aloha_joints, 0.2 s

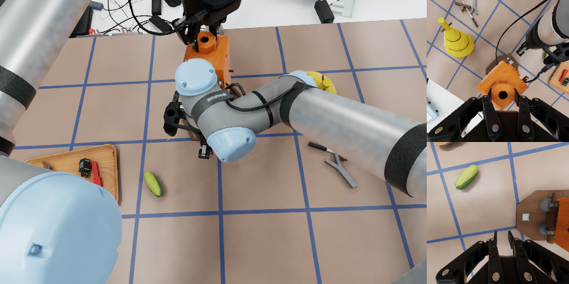R joints 118 -65 98 -124 -92 -53, 480 20 91, -1 -1 -100, 99 -17 -1, 30. L joints -108 -127 -49 -93 91 126, 674 16 295, 2 -1 -100, -57 82 -1, 53. Camera 166 -19 798, 42 4 -91, -3 -100 -5
[-1.891, -2.214, -0.856, -1.625, 1.583, 2.203, 0.61, 2.052, -1.131, 1.713, -2.164, -1.602, -0.931, 0.34]

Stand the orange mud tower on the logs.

[-1.891, -2.217, -0.859, -1.623, 1.584, 2.203, 0.15, 2.052, -1.131, 1.713, -2.164, -1.602, -0.931, 0.34]
